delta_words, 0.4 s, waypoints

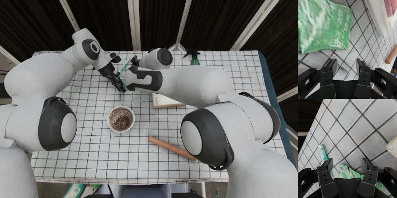R -58 806 504, -38 86 35, 61 52 -60, 58. L -139 806 387, 48 74 -47, 54 -67 -50, 40. Camera 838, 1 93 38, 100 -1 0

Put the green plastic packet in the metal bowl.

R left 10 down 16 away 4 tipaway 1 L right 6 down 16 away 8 tipaway 1 cw 1 tipleft 1
